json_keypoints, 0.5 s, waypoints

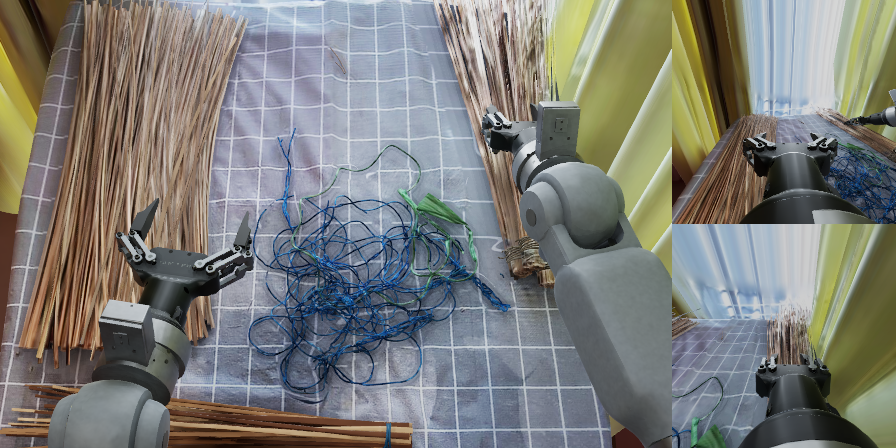R 753 -159 36, 82 4 -57, 5 -100 0, 51. L 536 219 148, 95 -14 -29, -14 -99 2, 102. Camera 98 59 995, 44 1 -90, 3 -100 0
{"right": {"points": [654.5, -164.1, 104.6, 750.9, -123.3, 35.9, 754.4, -194.7, 35.6]}, "left": {"points": [422.6, 236.1, 182.8, 527.6, 158.9, 149.3, 544.8, 279.5, 146.8]}}

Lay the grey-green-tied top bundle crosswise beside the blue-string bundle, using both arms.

{"right": {"points": [651.4, -150.4, 155.8, 749.6, -130.5, 88.1, 751.0, -161.0, 88.0]}}
